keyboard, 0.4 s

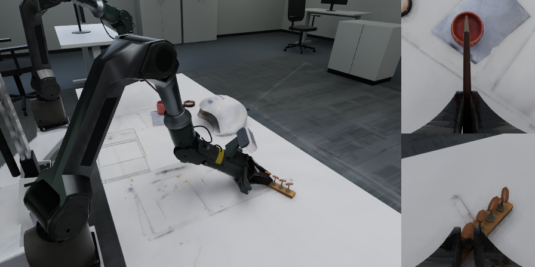R 167 435 523, 89 45 0, 0 1 -100, 10. L -230 318 998, 28 95 -14, -45 0 -90, 6. Camera 458, 0 50 87, 100 0 0

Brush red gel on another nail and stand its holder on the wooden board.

R> x10 L> x6
